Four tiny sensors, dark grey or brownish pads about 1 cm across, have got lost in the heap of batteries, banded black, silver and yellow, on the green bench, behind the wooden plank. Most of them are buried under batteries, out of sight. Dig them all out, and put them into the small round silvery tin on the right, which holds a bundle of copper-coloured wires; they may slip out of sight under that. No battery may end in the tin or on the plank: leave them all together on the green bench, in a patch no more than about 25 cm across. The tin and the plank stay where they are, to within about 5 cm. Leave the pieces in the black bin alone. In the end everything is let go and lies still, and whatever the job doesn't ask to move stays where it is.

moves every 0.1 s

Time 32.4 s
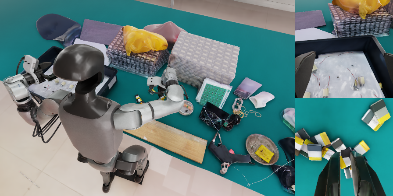C557 R516694380478598502519503598010e524636334 L396641384560527576579498438082e378661331

R548490475500517498490
R552493472500518497490
R553493473501517497490
R553495475501518496490
R552496476501519496490
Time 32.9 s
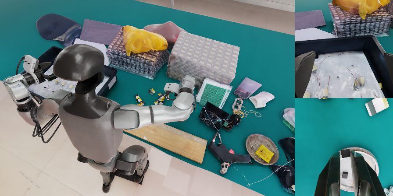C557 R538693366485599502543504590010e528632324 L396641384560527576579498438082e378661331

R540503483502514497490
R529510488502509499490
R516515495502504500490
R509516498502502500490
R505510499
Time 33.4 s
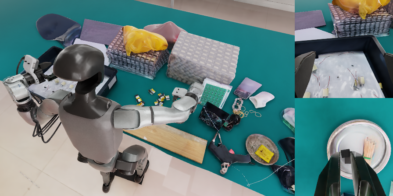C557 R546699362486599505551503586010e528635324 L396641384560527576579498438082e378661331

R505504498
R504499499
R503499499
R503499499
R503500499
R503500499
R502499499
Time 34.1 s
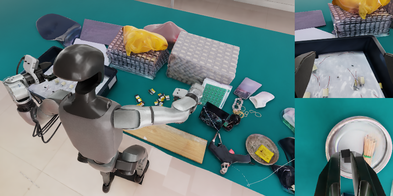C557 R547699362487599506552502585010e528636324 L396641384560527576579498438082e378661331

hold
hold
hold
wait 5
R500504500
R499507501
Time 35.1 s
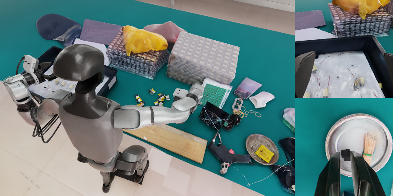C557 R548699362487599506553502585010e528636324 L396641384560527576579498438082e378661331

R498510501
R498511501
R498508500500500500514
R499504500500500499511
R499501500500500500507
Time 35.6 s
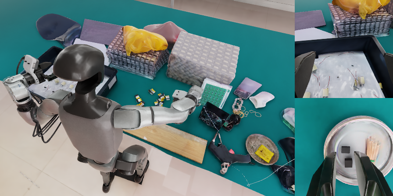C557 R547702362487599506553501585019e527638325 L396641384560527576579498438082e378661331

hold
hold
hold
R499500501
R499500501
R499494501
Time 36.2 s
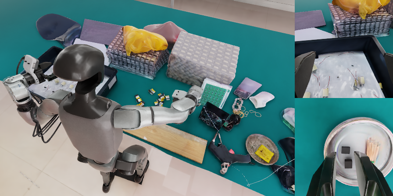C557 R547702362487599507553501585019e527637325 L396641384560527576579498438082e378661331

R500488501
R494481505500500501494
R489478510501500502494
R474484522503500505500
R463492530504501507500
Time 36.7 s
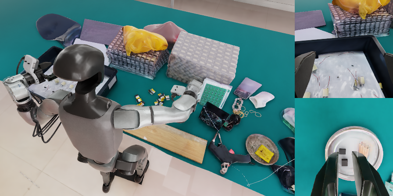C557 R543696366486599507552501585014e528634325 L396641384560527576579498438082e378661331

R459499534505501508500
R461502532505501508500
R472510524504501506500
R483515516502501503500
R493517508
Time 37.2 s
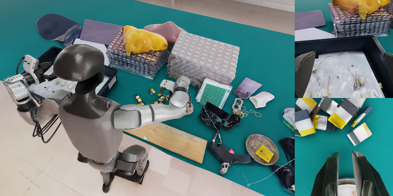C557 R529700376477597511552503586014e526638330 L396641384560527576579498438082e378661331

R500516503
R496510503
R490504506
R480501510
R471500514
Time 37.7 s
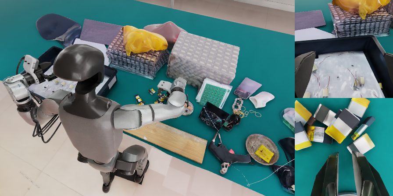C557 R525703378477597511553503585014e524640332 L396641384560527576579498438082e378661331

R467500515
R467499515
R472499513
R478498511
R488491506
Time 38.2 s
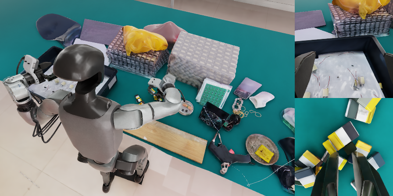C557 R514703383478597511553503585014e522641335 L396641384560527576579498438082e378661331

R494483504e501498499
R502479495e507494490
R509478489
R521484474
R522492464
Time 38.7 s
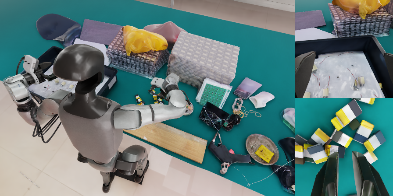C557 R520698376480597510554503584014e526638329 L396641384560527576579498438082e378661331

R516502470502498502500
R508508483504497503500
R501513496504498502500
R501515501503500501500
R493509506
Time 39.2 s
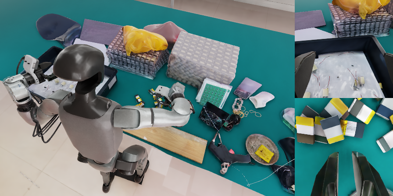C557 R523702369477597512553502585014e528638322 L396641384560527576579498438082e378661331

R487505504
R478501505
R469499508
R465499509
R463499508
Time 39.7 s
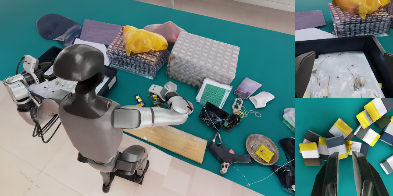C557 R514703372480597513554501584014e527640324 L396641384560527576579498438082e378661331

R467500506
R472501503e494512508
R482495501e497507503
R489489500
R496477502500498502540
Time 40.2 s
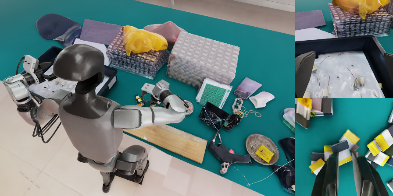C557 R506701372478597511554502584020e526641327 L396641384560527576579498438082e378661331

R507467507501499501540
R516463511501499501540
R522466512501499502533
R520475510501500501520
R515482508501500501508
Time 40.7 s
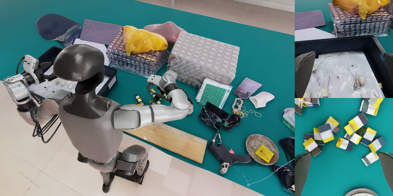C557 R514688376478597511553502585078e527634327 L396641384560527576579498438082e378661331

R507490505
R504494504
R502496503
R501496503
R501496503
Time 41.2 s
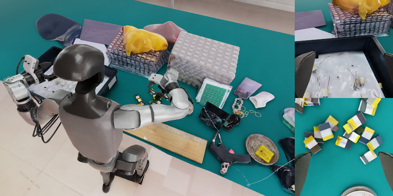C557 R514687376477597511552503585079e527634328 L396641384560527576579498438082e378661331

R501497503
R501497503
R501498502
hold
hold
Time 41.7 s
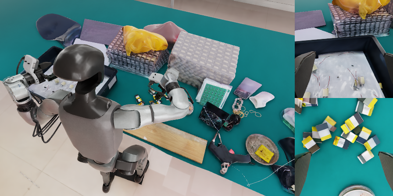C557 R515686377477597512552502585079e527634328 L396641384560527576579498438082e378661331

hold
R497504500500489498460
R495508500500477496460
R492512499499467494460
R490514498499462494467
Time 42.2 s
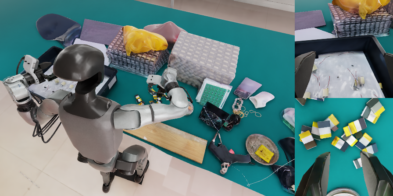C557 R513688377479598507528499596028e526634329 L396641384560527576579498438082e378661331

R490515498499459494480
R490516497499457493493
R490516497498456493500
R491517497498457493500
R494519497498472495500
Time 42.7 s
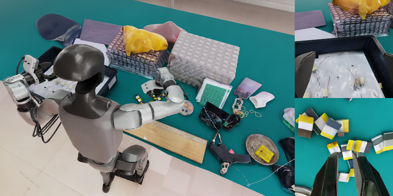C557 R510694377488599496467500595015e524637335 L396641384560527576579498438082e378661331

R496522496498487498500
R498515498499497500500
R498508498e499499502
R497503498e500496502
R496502498
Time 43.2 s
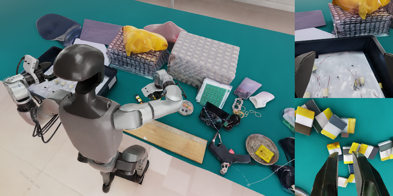C557 R511698377492600495461501592015e523638336 L396641384560527576579498438082e378661331

R495502497
R496501498
R497501499
R498501499
hold
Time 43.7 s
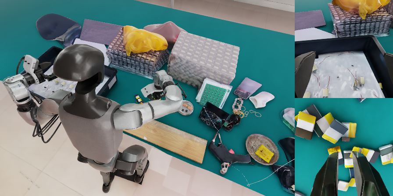C557 R510699377490599494461502592015e523637336 L396641384560527576579498438082e378661331

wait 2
R499501500
R499502500
R498504500
R499504500
R499504500
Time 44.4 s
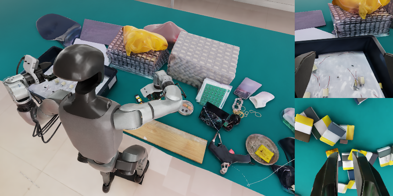C557 R509699377489599495461501592015e523638337 L396641384560527576579498438082e378661331

R500505499
R500506499
R500507499
R500507499
R501506499
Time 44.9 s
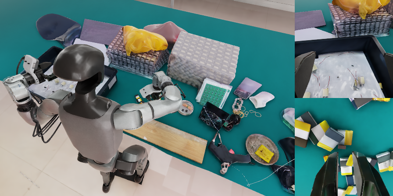C557 R508701377488599495461500592015e522638337 L396641384560527576579498438082e378661331

R502506498
R502507498
R502507499e499498503
R501507499e499498503
R501506498
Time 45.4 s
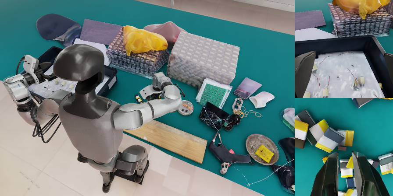C557 R508703377490599495460501592015e522638338 L396641384560527576579498438082e378661331

R501507498
R500506499
R500505499
R501504498
R501503498
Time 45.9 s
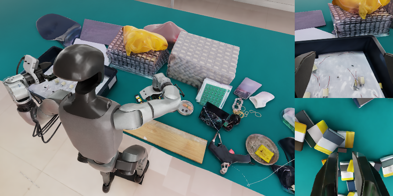C557 R508704377489599495461501592015e521639338 L396641384560527576579498438082e378661331

R500503498
R501502498
R501502498
R501502499
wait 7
R499500498
R498500496
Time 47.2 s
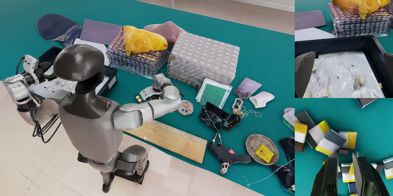C557 R508705376490599494461501592015e521639338 L396641384560527576579498438082e378661331

R499500497500500499485
R500499498500500500485
R501499500500500500492
R501499500500500500492
R502499500500501499492
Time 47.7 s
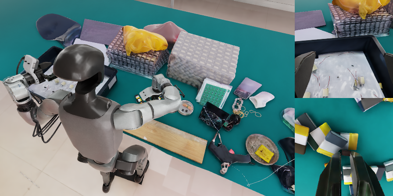C557 R508705376490599494461501592008e522639337 L396641384560527576579498438082e378661331

hold
hold
R501492500
R500485500
R501473501
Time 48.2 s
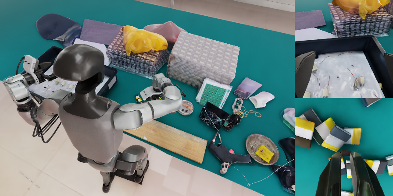C557 R509702375492599494461503592008e523637336 L396641384560527576579498438082e378661331

R501464501
R515470497501512502492
R528480493501523503492
R541489491501532503492
R547493490501535503492
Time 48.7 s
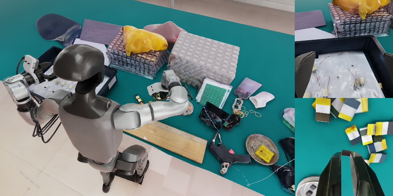C557 R520693372490599496486503599008e527631330 L396641384560527576579498438082e378661331

R552495490502538503492
R553496491502538503492
R553497491502539502492
R554498491502541502492
R543505492501531501492
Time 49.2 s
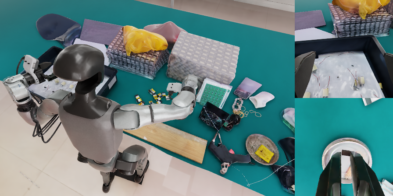C557 R543693367488599504542501591008e528632326 L396641384560527576579498438082e378661331

R532513493501520501492
R515518496501508501492
R509518497501504500492
R503511499
R503505498
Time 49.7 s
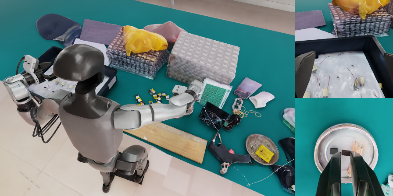C557 R547699366487599506552501586008e526637330 L396641384560527576579498438082e378661331

R503501497
R503501497
R503500498
R503500498
R502500498
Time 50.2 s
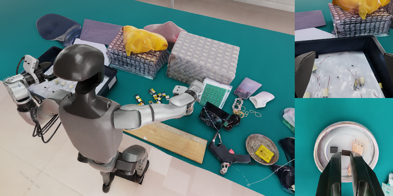C557 R548699366487599506552501585008e526637330 L396641384560527576579498438082e378661331

hold
hold
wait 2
R500504500
R500507500
R499510500
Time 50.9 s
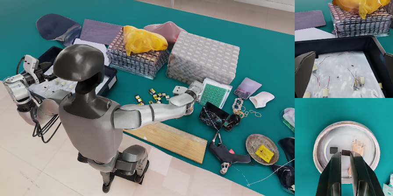C557 R548700366487599506553501585008e526638330 L396641384560527576579498438082e378661331

R499511499
R499507499499500500514
R498504500499499500511
R499501500499499500508
R498501501
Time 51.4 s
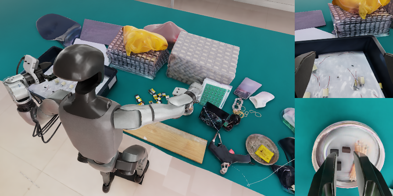C557 R548702366488599506553502585018e525639331 L396641384560527576579498438082e378661331

hold
R499501502
R499500501
hold
R499492500
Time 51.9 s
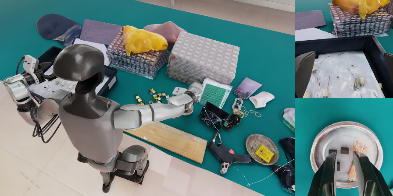C557 R548702366488599506552501585018e525639331 L396641384560527576579498438082e378661331

R500485500
R486484508501494501500
R474486516501487503500
R455492527501477504500
R445497533501471504500
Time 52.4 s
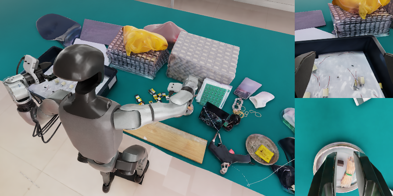C557 R539697372485599504537502593018e525635332 L396641384560527576579498438082e378661331

R440500534501468504500
R439501534501467504500
R454504527501474503500
R467509520501481502500
R486514510500491500500
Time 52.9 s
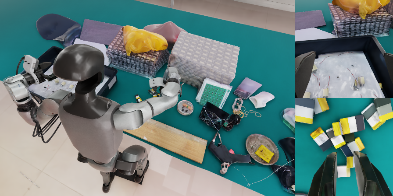C557 R517699384479598497496502600018e519639342 L396641384560527576579498438082e378661331

R496517505501496500500
R494511502
R490504500
R478500498
R468500498
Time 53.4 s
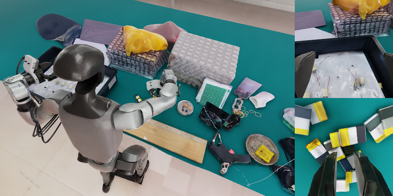C557 R513703384480598497495502600018e518640342 L396641384560527576579498438082e378661331

R469499499
R475499500
R486493501
R493487501
R502485504
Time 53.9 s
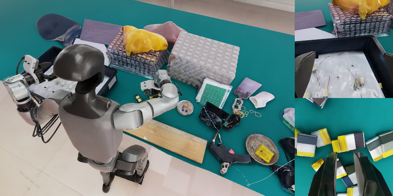C557 R507702382481598497495502600018e519639341 L396641384560527576579498438082e378661331

R507484507
R510490509
R512495509
R506497507
R499497506
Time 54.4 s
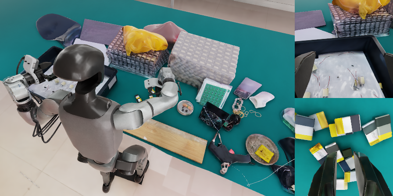C557 R512700384481598496494502600018e519639342 L396641384560527576579498438082e378661331

R496496505
R496496505
R495496504
R495497504
R496497504
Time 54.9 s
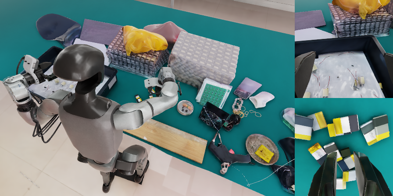C557 R511699385480598497494502600018e519638342 L396641384560527576579498438082e378661331

R498498503
R498499501
hold
hold
R500502500499503500500
R499503500499505500500
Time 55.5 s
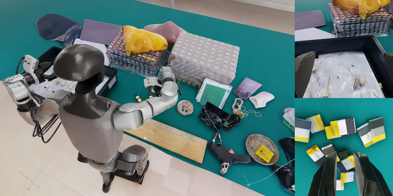C557 R511699385479598498496501600018e519638342 L396641384560527576579498438082e378661331

R498503500500506500500
R497504499500505500500
R497504499500505500500
R498504500500506499500
R498504500500506500500
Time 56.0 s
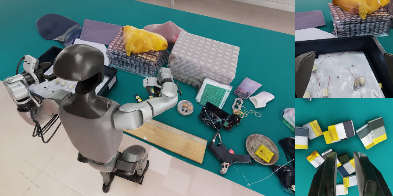C557 R510700385479598499504502600018e519639342 L396641384560527576579498438082e378661331

R499504500500505500500
R499504500500503500500
R499505500
R498505499500501500500
R499506499
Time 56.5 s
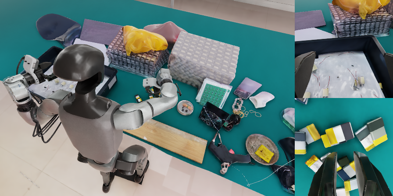C557 R509702385479598500508502600018e519640342 L396641384560527576579498438082e378661331

R499505499
R499505499
R500506499
R501507499
R501506499
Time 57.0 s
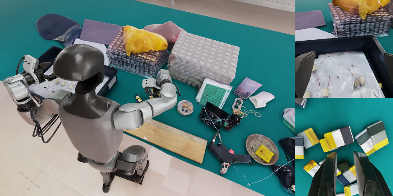C557 R508703386478598500508501600018e518641342 L396641384560527576579498438082e378661331

R502506498
R501507498
R501506498
R501505498
R502505498
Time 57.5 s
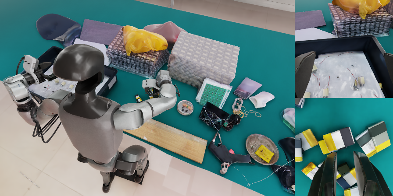C557 R508704386478597501509501600018e518641342 L396641384560527576579498438082e378661331

R502505498
R502504498
R502504498
R501503498
R502503498
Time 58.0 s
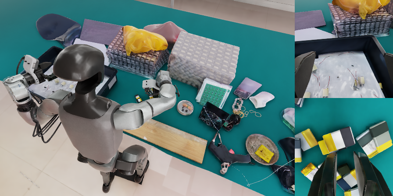C557 R508705386478598500508501600018e517642342 L396641384560527576579498438082e378661331

R501502498
R501502499
hold
hold
R500500500
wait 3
R503500500
R506500499
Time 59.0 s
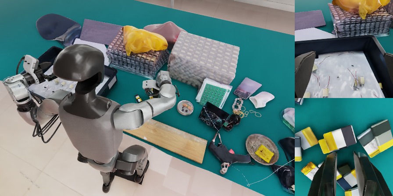C557 R509705385479598500507501600018e517642342 L396641384560527576579498438082e378661331

R509500499
R512500498
R513500498
R511500498
R508500498
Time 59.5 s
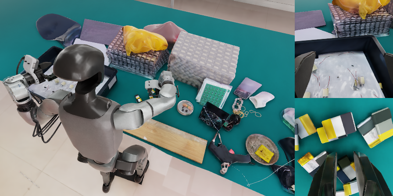C557 R512705386478598501506500600018e517642342 L396641384560527576579498438082e378661331

R506500498
R505500498
R504500498
R505500498
R504500498
R504500498
R503500499
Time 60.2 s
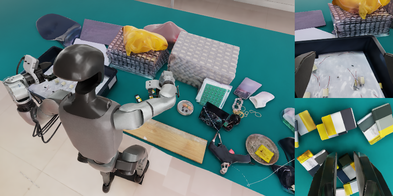C557 R513705385478598501507501600018e517642342 L396641384560527576579498438082e378661331

R502500499
R502500499
hold
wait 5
R502500500
R503500500
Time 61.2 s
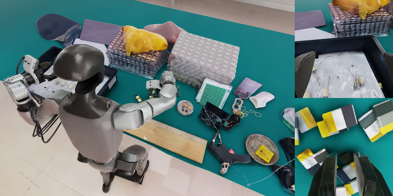C557 R513705385479598501507501600018e517642342 L396641384560527576579498438082e378661331

R503500500500500500481
R501500501500500500481
R499500501500500500486
R499500501500500500486
R499500501500500500486
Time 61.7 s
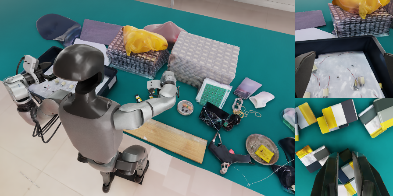C557 R514705385479598501508501600014e517641342 L396641384560527576579498438082e378661331

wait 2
R499494500
R499487500
R500474500
R498465502
R507467497502503501490
